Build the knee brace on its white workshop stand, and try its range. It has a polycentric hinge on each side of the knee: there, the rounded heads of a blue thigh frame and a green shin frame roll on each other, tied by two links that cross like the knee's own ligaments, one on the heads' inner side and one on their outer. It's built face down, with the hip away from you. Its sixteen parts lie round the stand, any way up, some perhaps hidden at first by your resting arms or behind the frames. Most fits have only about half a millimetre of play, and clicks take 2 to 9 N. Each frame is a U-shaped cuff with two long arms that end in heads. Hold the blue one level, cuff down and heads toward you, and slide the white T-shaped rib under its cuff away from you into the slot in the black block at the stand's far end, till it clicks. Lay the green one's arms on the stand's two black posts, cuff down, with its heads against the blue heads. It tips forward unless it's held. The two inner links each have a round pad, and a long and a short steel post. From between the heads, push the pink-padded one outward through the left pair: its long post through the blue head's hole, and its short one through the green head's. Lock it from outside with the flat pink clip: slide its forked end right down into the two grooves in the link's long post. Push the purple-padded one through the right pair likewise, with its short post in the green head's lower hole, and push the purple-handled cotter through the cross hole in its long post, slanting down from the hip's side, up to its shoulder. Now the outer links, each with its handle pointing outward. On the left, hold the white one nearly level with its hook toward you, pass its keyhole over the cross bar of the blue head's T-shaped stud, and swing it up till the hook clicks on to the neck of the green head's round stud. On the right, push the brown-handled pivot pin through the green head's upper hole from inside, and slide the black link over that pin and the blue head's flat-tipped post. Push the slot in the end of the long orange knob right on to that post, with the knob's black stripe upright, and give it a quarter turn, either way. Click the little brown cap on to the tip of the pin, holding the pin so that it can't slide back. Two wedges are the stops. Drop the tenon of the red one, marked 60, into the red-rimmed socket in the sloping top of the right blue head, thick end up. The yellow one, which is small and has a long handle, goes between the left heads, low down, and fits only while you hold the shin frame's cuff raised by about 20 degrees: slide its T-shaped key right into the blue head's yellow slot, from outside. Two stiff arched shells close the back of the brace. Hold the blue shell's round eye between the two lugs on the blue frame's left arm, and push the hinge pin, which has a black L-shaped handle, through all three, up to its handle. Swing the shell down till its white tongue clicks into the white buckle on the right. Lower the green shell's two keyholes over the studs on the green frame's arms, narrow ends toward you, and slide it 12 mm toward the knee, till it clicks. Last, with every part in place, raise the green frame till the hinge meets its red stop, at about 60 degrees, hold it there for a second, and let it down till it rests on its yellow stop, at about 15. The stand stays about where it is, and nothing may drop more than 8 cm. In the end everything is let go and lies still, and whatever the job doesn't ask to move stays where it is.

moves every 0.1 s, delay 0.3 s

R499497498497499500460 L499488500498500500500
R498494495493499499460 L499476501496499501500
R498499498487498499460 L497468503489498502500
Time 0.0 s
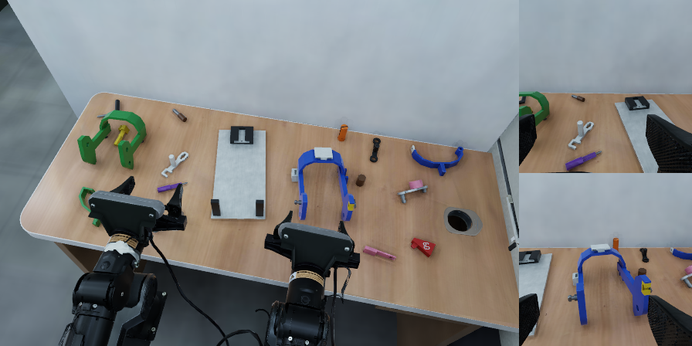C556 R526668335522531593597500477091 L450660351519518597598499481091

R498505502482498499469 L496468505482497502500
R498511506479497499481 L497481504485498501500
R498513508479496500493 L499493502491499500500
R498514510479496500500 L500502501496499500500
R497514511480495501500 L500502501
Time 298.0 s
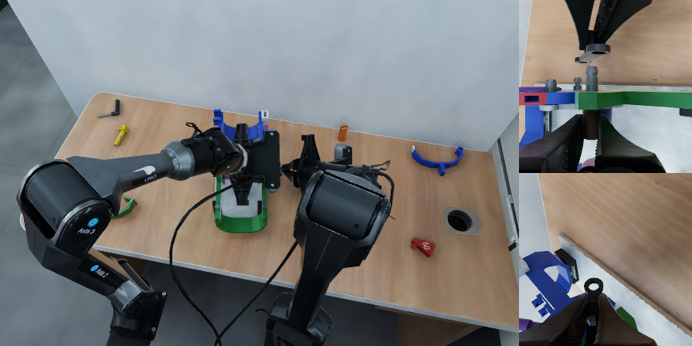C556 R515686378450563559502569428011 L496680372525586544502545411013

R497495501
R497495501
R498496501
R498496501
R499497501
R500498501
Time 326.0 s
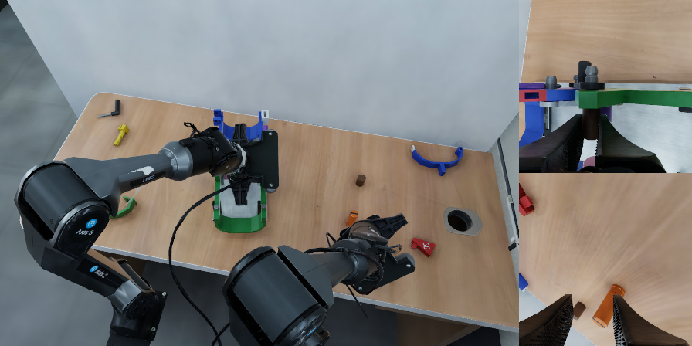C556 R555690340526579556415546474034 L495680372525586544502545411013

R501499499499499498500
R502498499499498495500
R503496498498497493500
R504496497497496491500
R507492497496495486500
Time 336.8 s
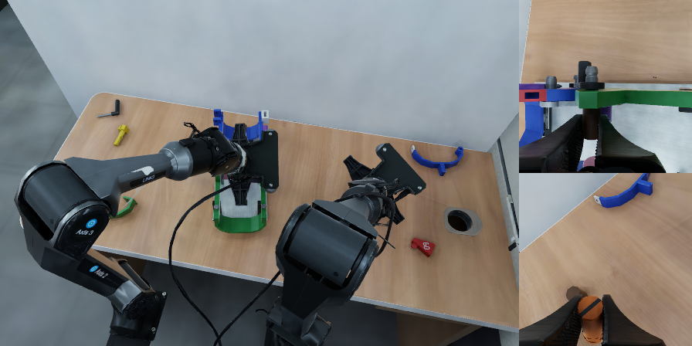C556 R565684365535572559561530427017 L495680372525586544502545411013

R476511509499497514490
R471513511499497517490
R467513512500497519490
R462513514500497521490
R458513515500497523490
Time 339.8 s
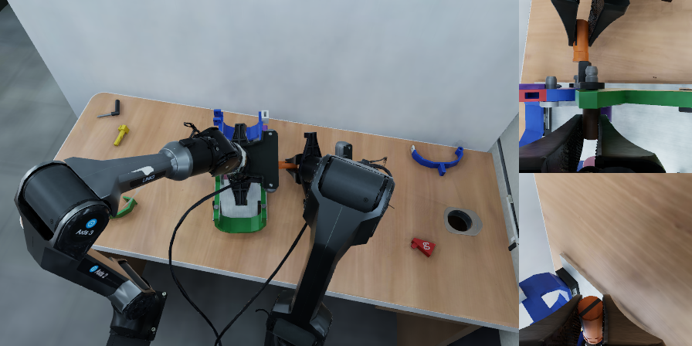C556 R518693385451562562501571430017 L495680372525586544502545411013

R495496499
R497498500
R499499500
R500499499
hold
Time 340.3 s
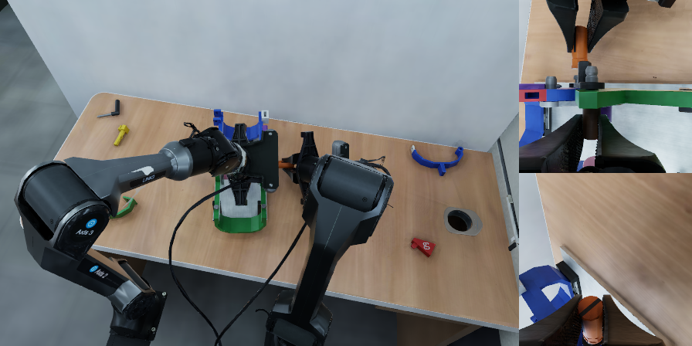C556 R515692385449561561502572430017 L495680372525586544502545411013

hold
hold
hold
R498499501
R497499502
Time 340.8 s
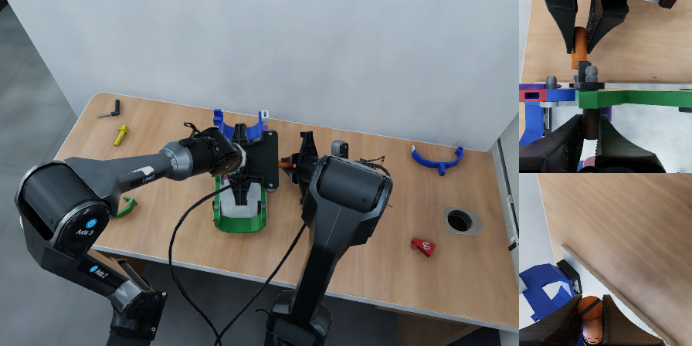C556 R515691385449560561502572431017 L495680372525586544502545411013

R498499502
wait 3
R499500501
R498500501
R496500501
R497501501
R497502500
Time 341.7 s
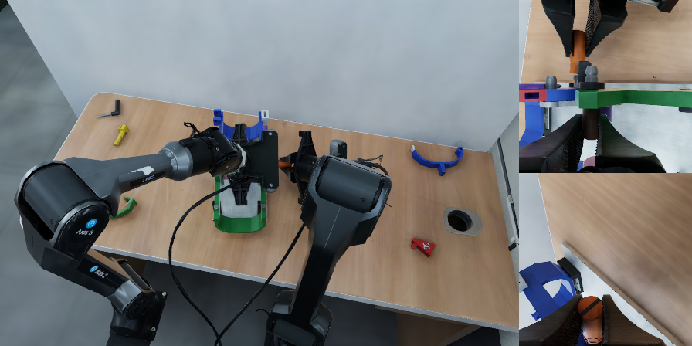C556 R514691385448560561501572431017 L495680372525586544502545411013

R497502499
R497502499
R497502499
R497502499
R497501498
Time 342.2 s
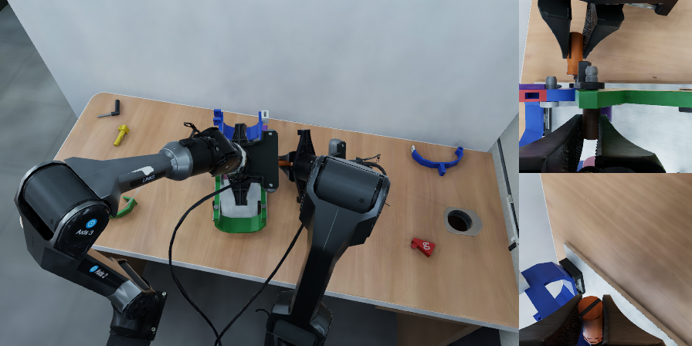C556 R513691386449560562501572431017 L495680372525586544502545411013

R498501498
R498501499
R498501499
R498501499
R498501499
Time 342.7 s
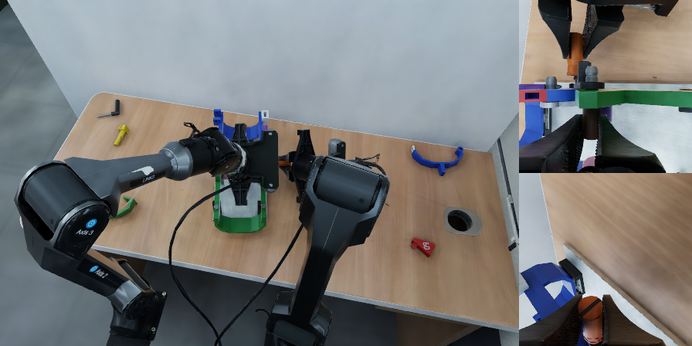C556 R513691386450560562501572431017 L495680372525586544502545411013

R498501499
R498501499
R498501499
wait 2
R499501498
R500501498499500500490
R500501497
R501500497
R501500497
R501500497
R501500498
R501499498
R501499498
R501499498
R502499499
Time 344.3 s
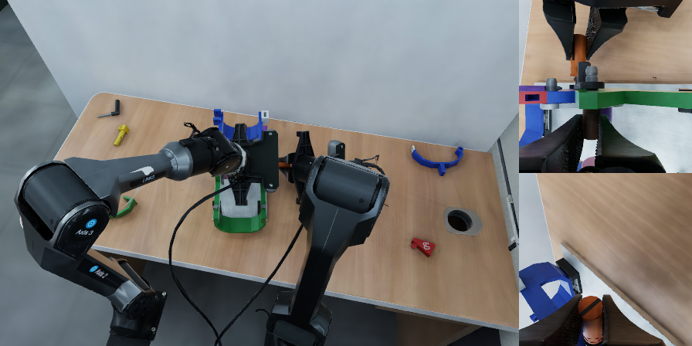C556 R513691385450561561501572430017 L495680371525586544502545411013

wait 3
R499499500
R497499500
R497500500
R497500500
R497501500
R497501500
R497501500
R497501500
R497500500
R497500500
R498500500
hold
hold
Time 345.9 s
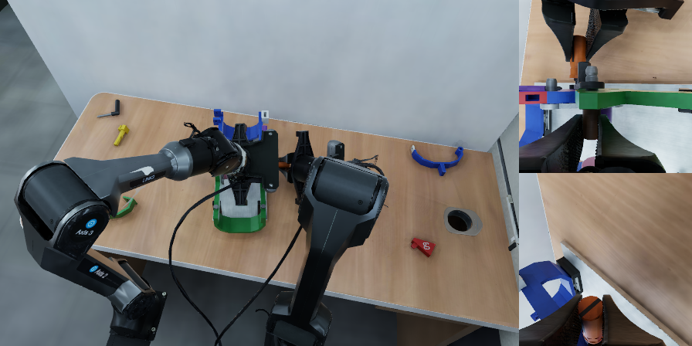C556 R513691385450561562501572430017 L495680371525586544502545411013

hold
hold
R497500501
R494500501
R494500501
R497500501
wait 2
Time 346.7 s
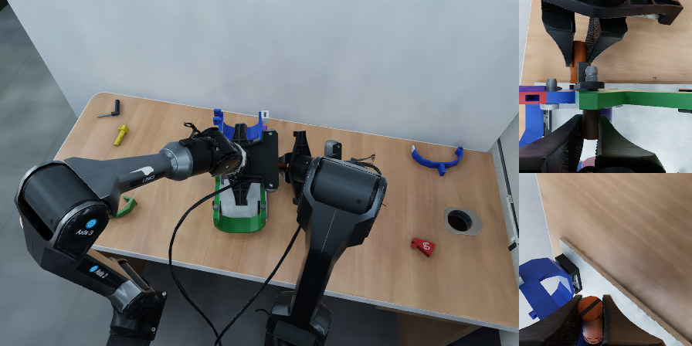C556 R511691385449561561501571430017 L495680371525586544502545411013

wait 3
R499500501495500500490
R500500500490501500490
R500500500485501500490
R500500501484500500490
R500500501484500500490
R500500500484500501490
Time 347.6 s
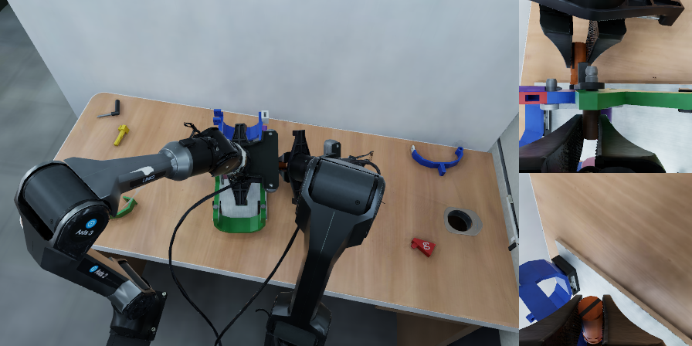C556 R511691385450565558501567426017 L495680371525586544502545411013

R500500500483501501490
R500500500483501502490
R500500500482501502490
R500500500482501502490
R500499500482501502490
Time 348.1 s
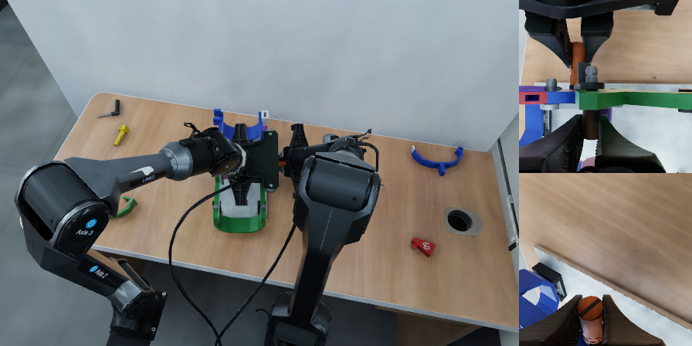C556 R511692384451576542502550413017 L495680371525586544502545411013

R500499500483502501490
R500499500483502501490
R500499500483502502490
R500499500482502502490
R499499500482502502490
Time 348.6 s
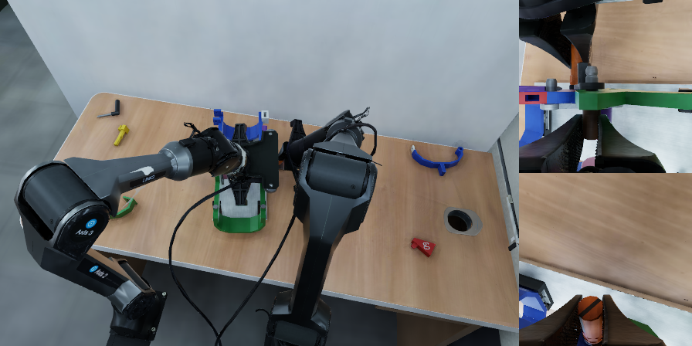C556 R511692384451584524503529404017 L495680371525586544502545411013

R500499500488502501490
R500499501493502501490
R500499501497502501490
R499499502
R499499502
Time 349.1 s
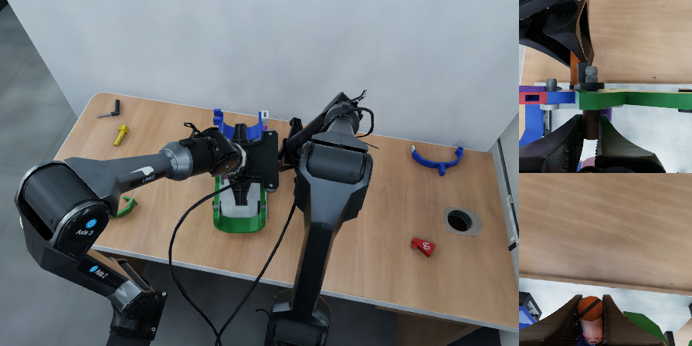C556 R511692383451587507503509400017 L495680371525586544502545411013

R500499502
R500499502
R500499502
R500499502
R500499501
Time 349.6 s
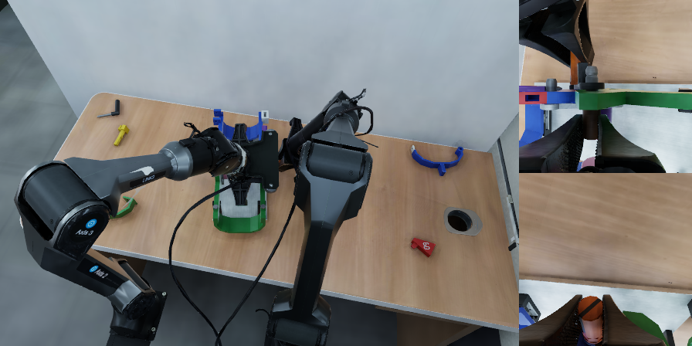C556 R511692383451587505502507400017 L495680371525586544502545411013

hold
R500499502
hold
R500499501501501501514
R500499501501501501509
R500499501501501501507
R504501502
R506502502501500497500
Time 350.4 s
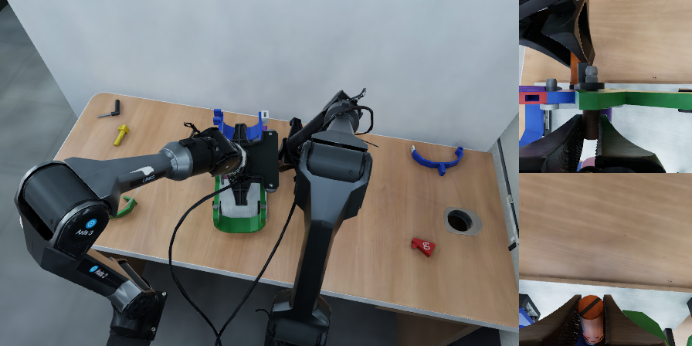C556 R510692383449586504502506400023 L495680371525586544502545411013

R506502501
R506502501
R505502502
R503501502
R502501501
hold
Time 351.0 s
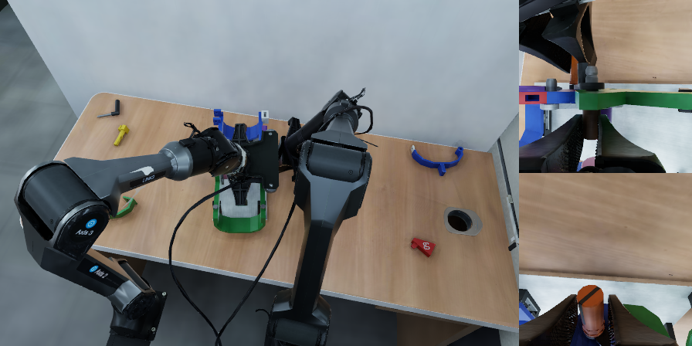C556 R509691383448586504502506400026 L495680371525586544502545411013

hold
R501499501507501500500
R501499501513501500500
R501498502519501501500
R502497505521501501500
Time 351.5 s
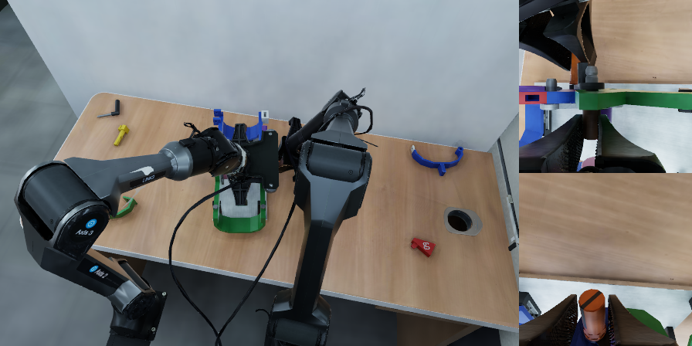C556 R510692383450586505502507400026 L495680371525586544502545411013

R502496505522501501500
R502496505522501501500
R502496505522501501500
R502496505522501500500
R502496505522501500500
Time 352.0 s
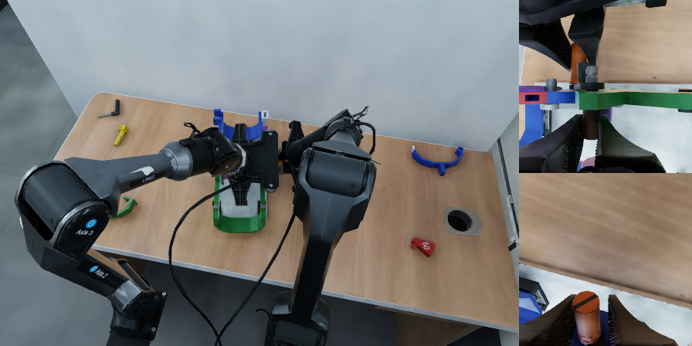C556 R510692383450583525502530405026 L495680371525586544502545411013

R502495505522501500500
R503495505522501500500
R503495504523501500500
R503495504523501500500
R503494504523501500500
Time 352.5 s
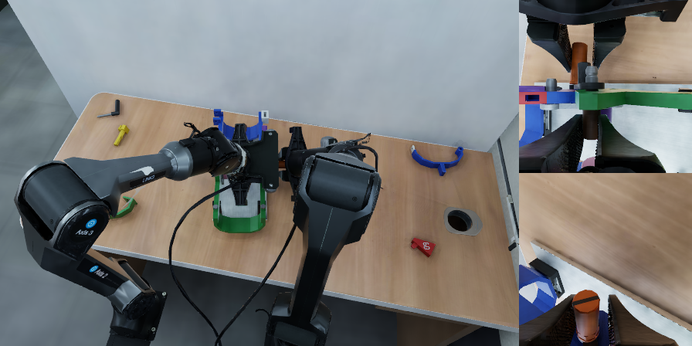C556 R510692383449572547502556417026 L495680371525586544502545411013

R502494504516501501500
R501495503509501502500
R500496502504501502500
R500498501
hold
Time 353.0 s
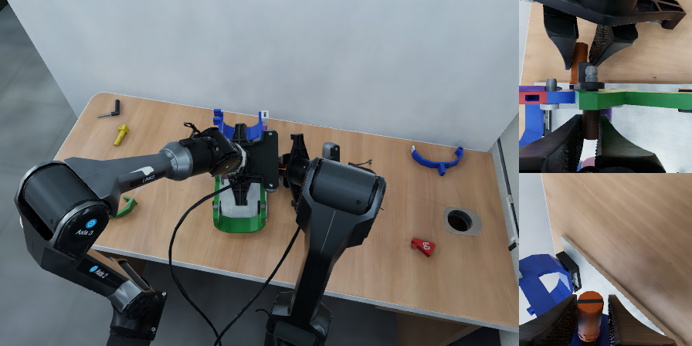C556 R510691384450558564503575434026 L495680371525586544502545411013

hold
hold
hold
hold
R500500500500500500473
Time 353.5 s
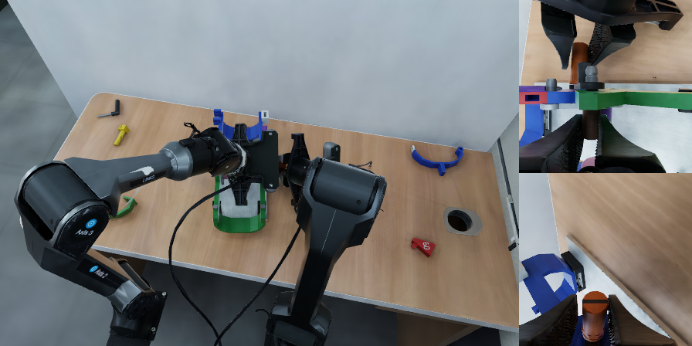C556 R510691385450556566502577436026 L495680371525586544502545411013

R500500500500500500473
R500500500500500500483
R500500500500500500483
R500500500500499500483
hold
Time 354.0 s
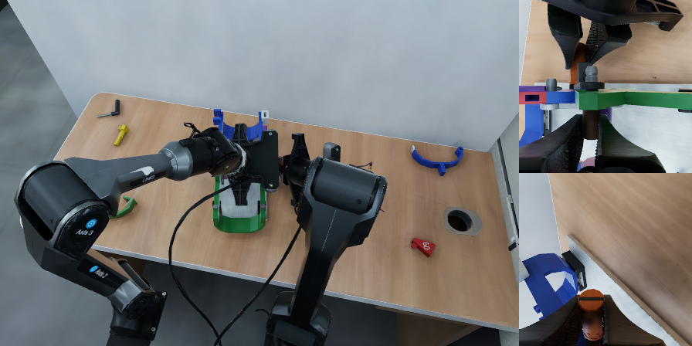C556 R510691385450556566501577436018 L495680371525586544502545411013

hold
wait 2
R499501500495500500490
R498501500490500500490
R498502500486500499490
R500502500484501498490
